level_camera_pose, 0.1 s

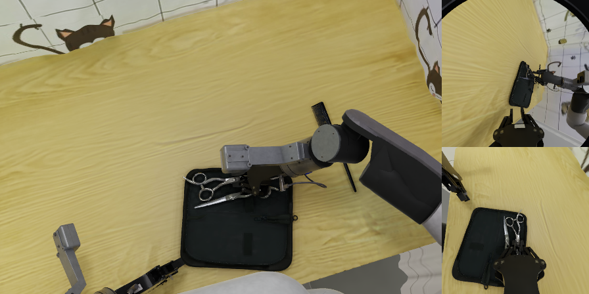R 35 1046 226, -59 81 -5, -7 0 100, 14. L -86 1025 54, 67 61 43, 51 -79 33, 22. Camera 1078, 0 96 27, 100 0 0
R509762306441581495493500600014 L478756264567561543551421533022

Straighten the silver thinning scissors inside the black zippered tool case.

R509762306441581495493500600028
